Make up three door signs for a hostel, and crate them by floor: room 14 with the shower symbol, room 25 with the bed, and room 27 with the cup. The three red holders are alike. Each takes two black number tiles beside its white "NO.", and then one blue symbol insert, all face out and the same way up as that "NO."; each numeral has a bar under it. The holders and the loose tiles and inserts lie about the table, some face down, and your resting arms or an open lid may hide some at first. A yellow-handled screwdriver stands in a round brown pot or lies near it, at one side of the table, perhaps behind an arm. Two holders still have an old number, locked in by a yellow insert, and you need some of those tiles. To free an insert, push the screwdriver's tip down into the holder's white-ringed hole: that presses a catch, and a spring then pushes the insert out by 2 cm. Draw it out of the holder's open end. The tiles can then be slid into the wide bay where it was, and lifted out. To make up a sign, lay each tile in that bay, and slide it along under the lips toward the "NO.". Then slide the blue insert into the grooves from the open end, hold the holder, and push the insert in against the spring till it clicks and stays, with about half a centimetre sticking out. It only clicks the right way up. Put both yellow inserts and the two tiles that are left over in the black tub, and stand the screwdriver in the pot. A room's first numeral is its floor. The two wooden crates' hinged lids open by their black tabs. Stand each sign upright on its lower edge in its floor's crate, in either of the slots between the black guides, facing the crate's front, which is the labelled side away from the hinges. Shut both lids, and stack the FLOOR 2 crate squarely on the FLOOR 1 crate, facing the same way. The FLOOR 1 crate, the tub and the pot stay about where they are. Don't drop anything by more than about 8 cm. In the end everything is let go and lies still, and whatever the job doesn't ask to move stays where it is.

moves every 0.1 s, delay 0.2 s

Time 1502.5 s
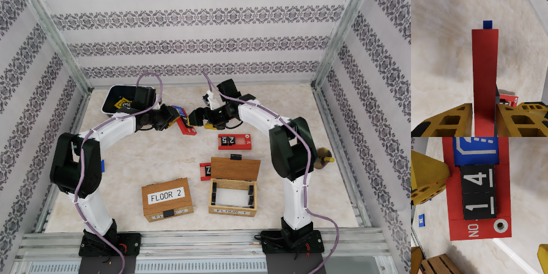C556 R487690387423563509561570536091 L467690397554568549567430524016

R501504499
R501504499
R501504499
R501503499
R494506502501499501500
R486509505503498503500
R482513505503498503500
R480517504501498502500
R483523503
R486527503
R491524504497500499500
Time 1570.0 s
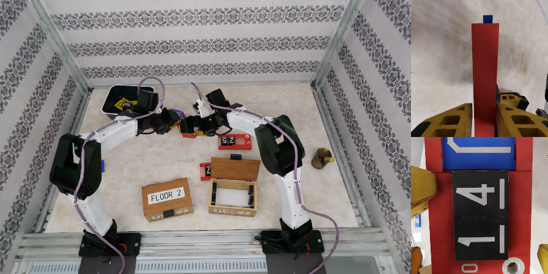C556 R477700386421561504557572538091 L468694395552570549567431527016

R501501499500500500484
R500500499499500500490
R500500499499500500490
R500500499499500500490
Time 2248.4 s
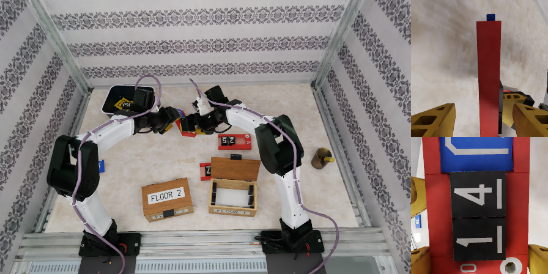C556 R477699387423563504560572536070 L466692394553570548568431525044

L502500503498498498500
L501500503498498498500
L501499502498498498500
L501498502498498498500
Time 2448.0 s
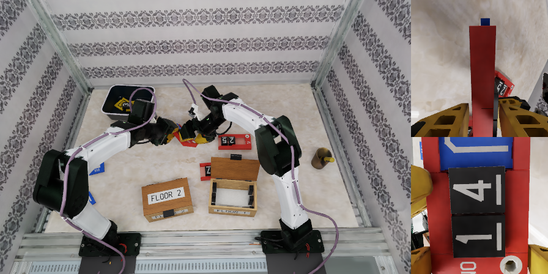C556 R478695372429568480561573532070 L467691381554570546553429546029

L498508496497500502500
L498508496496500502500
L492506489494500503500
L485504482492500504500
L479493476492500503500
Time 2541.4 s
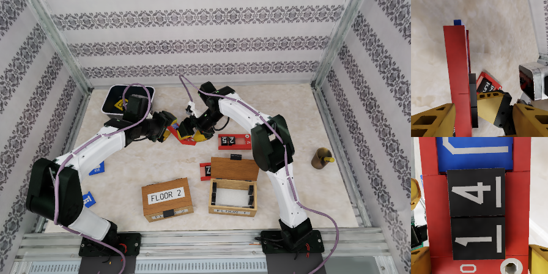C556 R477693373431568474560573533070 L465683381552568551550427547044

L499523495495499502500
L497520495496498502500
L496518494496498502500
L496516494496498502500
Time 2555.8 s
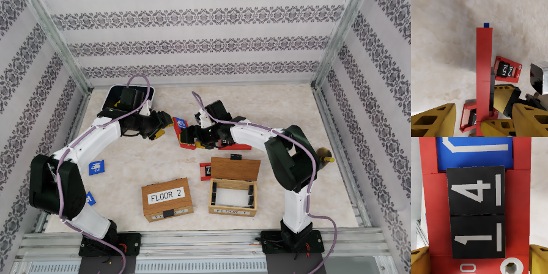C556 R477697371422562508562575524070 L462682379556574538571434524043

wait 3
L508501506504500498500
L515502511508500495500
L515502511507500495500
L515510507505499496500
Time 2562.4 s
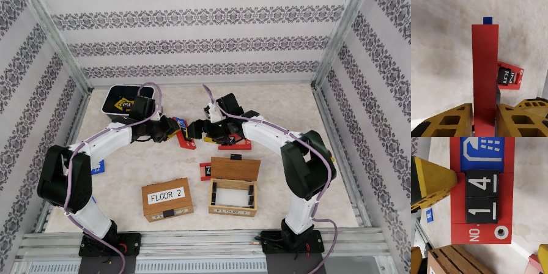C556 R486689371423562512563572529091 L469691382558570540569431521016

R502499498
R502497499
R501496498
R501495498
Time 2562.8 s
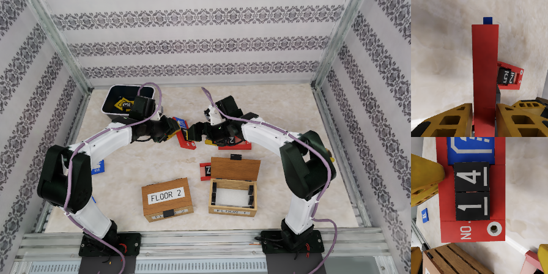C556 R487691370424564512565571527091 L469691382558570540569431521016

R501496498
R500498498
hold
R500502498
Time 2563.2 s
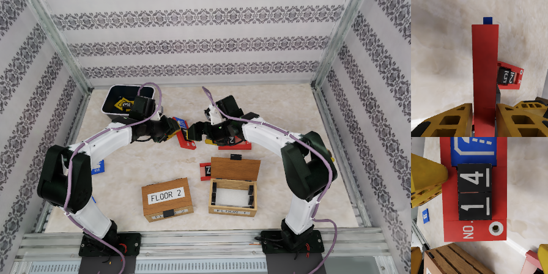C556 R487689370424564513565571527091 L469691382559570540569431521016

R501502499
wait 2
R493503501498499501500
R486506503497499503500
R481509504497499503500
R479512506497499503500
R479513509498498503500
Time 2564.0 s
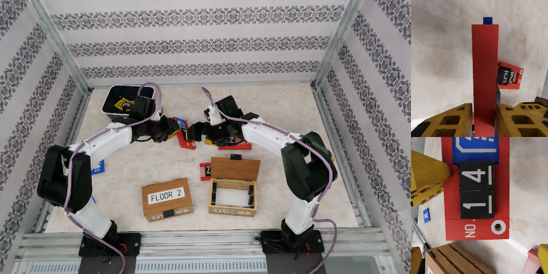C556 R486690369424564511565572526091 L469691382559570540569431521016

R481509512499499503500
R483503514501499504500
R484500513502499504500
R483502512502499504500
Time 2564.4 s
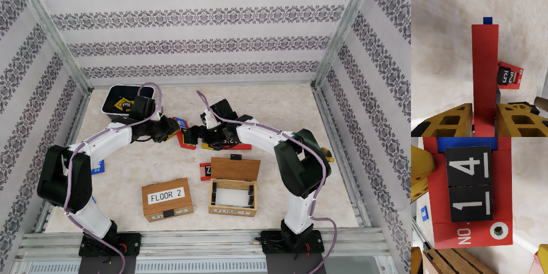C556 R483694368425565508565572523091 L469691382559570540569431521016

R483505511502498503500
R483507511502498503500
R485505512502499503500
R487502512502499503500
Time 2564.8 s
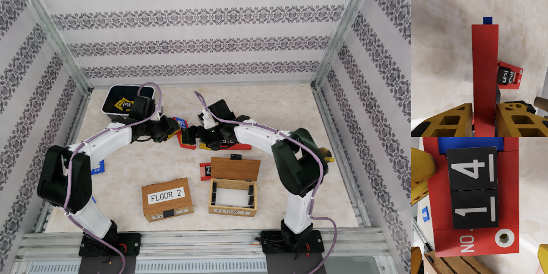C556 R481695368424565507565572523091 L469690382559570540569430521016

R489500513503500503500
R489500512503500503500
R490500512502499503500
R490501511502499502500
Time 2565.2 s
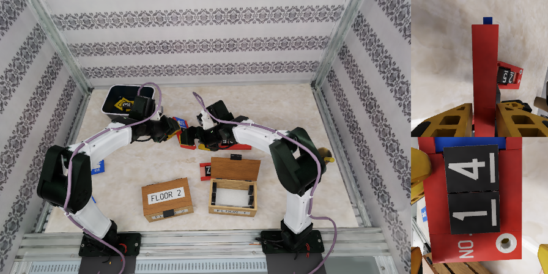C556 R480696368424565507565573524091 L469690382559570540569430521016

R492501510
R495500505
R498499502
R499498501
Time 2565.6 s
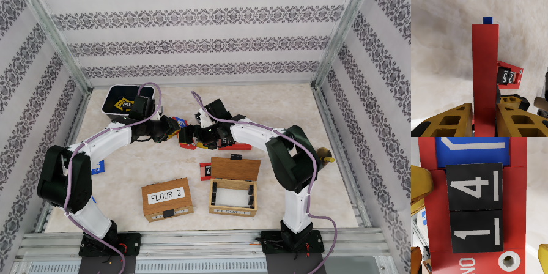C556 R478697371424564508564573525091 L469690382559570540569430521016

hold
hold
hold
hold
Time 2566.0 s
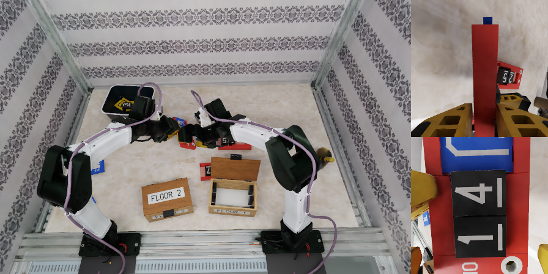C556 R477696372423563509563573525091 L469690382559570540569430521016

hold
hold
hold
R501501500500500500469
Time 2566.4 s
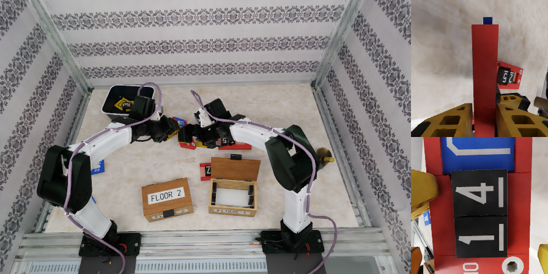C556 R477696371423563508563574525091 L469690382559570540569430521016

R501501500500500500469
R501501500500500500483
R500500499500500501490
R500500499500500501490
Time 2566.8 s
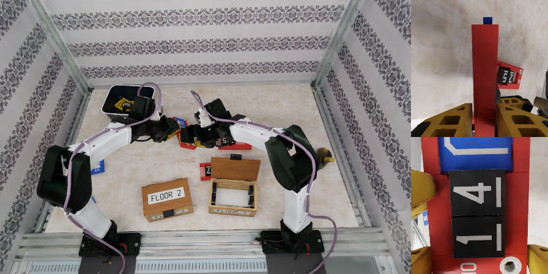C556 R478696371423564508563573525070 L469690382559570540569430521016

R500500499500500501490
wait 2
L501500501500500500522
L501500501500500500522
L500500501500500500515
R500498501
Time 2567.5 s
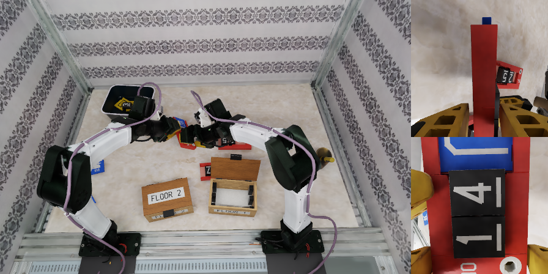C556 R478696371423563508563573525070 L469690382559570540569430521029

R499497501
R500498501
R500498501 L493499494498500501500
L486496487496501502500
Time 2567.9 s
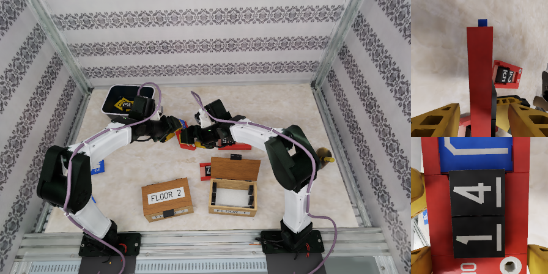C556 R477697371423563507563574525070 L469690382559570540569430521036

L479488481495501502500
L474484478494501503500
L474485478494501503500
L482493482495502503500
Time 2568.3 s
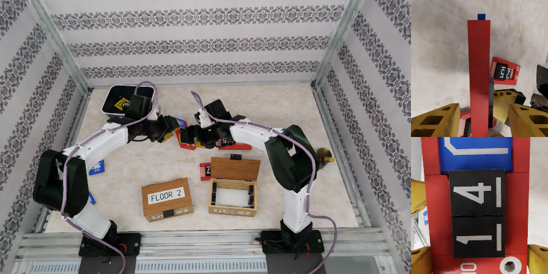C556 R477697371423563508563574525070 L465685379559570540568430522036

L487498487495501503508
L489500493495500503508
L489497498496499503500
L490498499497499503500
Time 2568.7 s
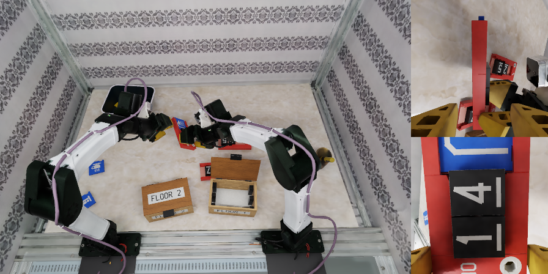C556 R477697371423563508563574525070 L462681377559570540568430523042

L495504498497501503500
L498511496497501503500
L501514497497502503500
L503516498497502503500
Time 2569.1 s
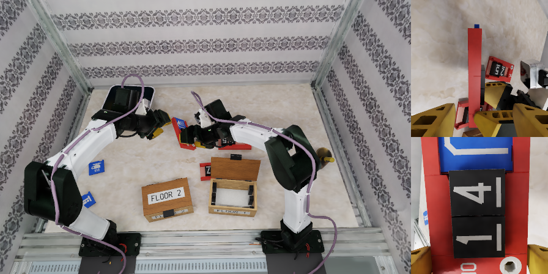C556 R477697371423563508563574525070 L460678378558570541568430523044

L503517500497501503500
L503518501497501503500
L503518501497501503500
L502518501497501503500
L501518501497501503500
L501518500497501503500
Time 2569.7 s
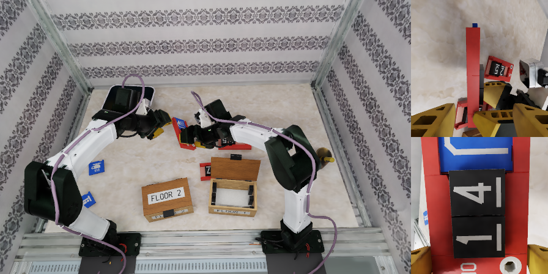C556 R477697371423563508563574525070 L461677378559570541568430523044

L500516500497500503500
L499511499
L498508499
L497506499
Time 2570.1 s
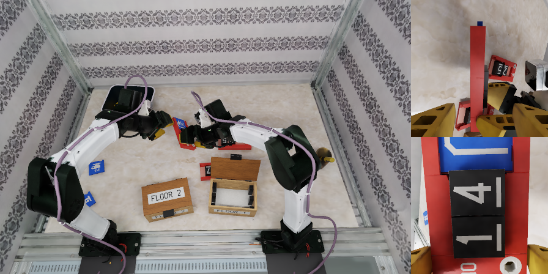C556 R477697371423563508563574525070 L462680378558572539569431524044

L498506498
L498505498
L499504498
L499502499
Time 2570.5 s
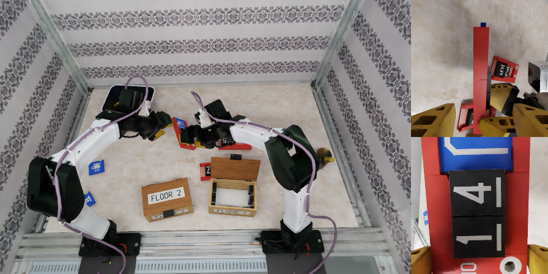C556 R477697371423563508563574525070 L461681378557572539569432524044

hold
hold
hold
L506502506503500498500
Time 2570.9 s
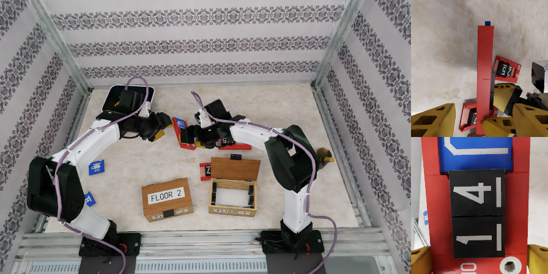C556 R477697371423563508563574525070 L461682378557573539570433524044

L512504512506499497500
L515509511506500497500
L515510510504499497500
L512508508502498498500
L509506508502498498500
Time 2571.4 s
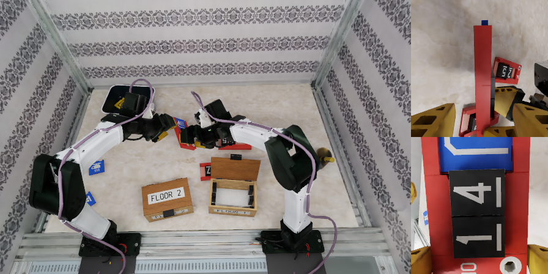C556 R477697371423563508563574525070 L465686379558571540570431520044

L506502506501498498500
L505503505500498498500
L504504504499498498500
L505505503
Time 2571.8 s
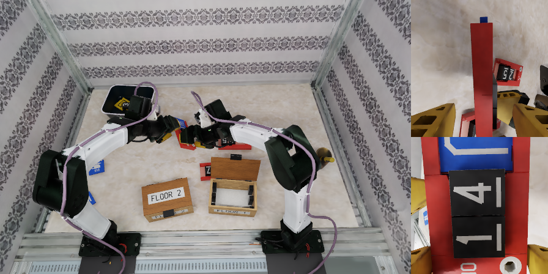C556 R477697371423563508563574525070 L467688380558570541570431519044

L505507503498498499500
L505506502498498499500
L504503503498498499500
L503500503499498499500
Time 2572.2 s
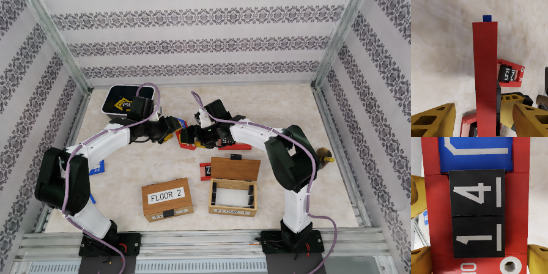C556 R477697371423563508563574525070 L468691381558571540570431519044

L501498503499497498500
L501497503500497498500
L501496503500497498500
L501497502
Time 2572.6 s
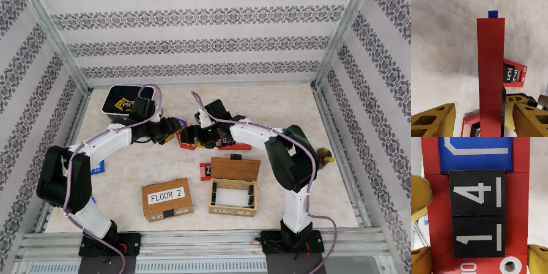C556 R477697371423563508563574525070 L469692381558571539570432520044

L501497501
L501498501
hold
hold
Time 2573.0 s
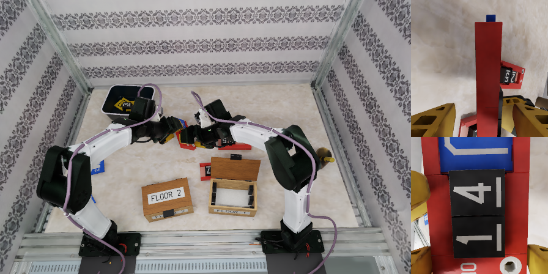C556 R477697371423563508563574525070 L469691381558571540569431521044

hold
hold
L500499500500501500464
L500499499500501500464
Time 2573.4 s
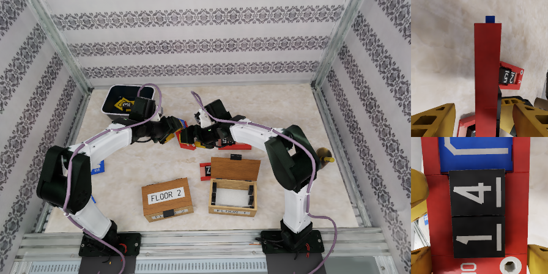C556 R477697371423563508563574525070 L469691381558570541569431522044

L500499500500501500481
L499499500500500501493
L499500500500500501493
L499500500500500501493
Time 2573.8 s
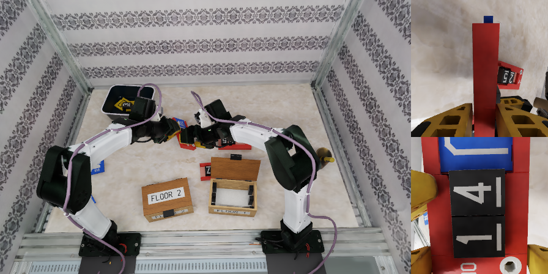C556 R477697371423563508563574525070 L469691381559570541568430522016

hold
hold
R500499500500500500522
R500499500500500500522
R500500500500500500515
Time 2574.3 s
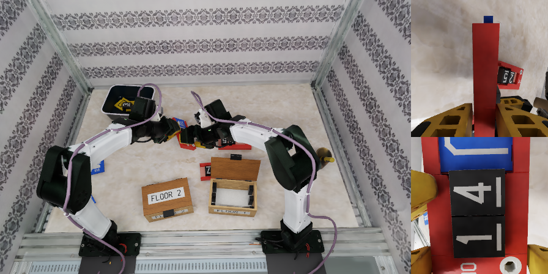C556 R477697371423563508563574525075 L469691381558571541569431522016

R500502500 L502496501
R500504500 L503495502
R500504500 L503495502
R508501497498500498500 L503495502
